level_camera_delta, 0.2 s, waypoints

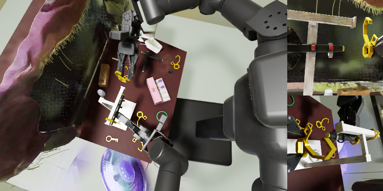R -90 640 263, -15 60 -78, -92 20 33, 34. L -116 645 85, -80 3 60, 7 100 5, 15. Camera 859, 0 97 26, 100 0 0

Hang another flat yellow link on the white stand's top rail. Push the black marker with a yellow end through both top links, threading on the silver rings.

R500500500500500500466 L498502496500500500485
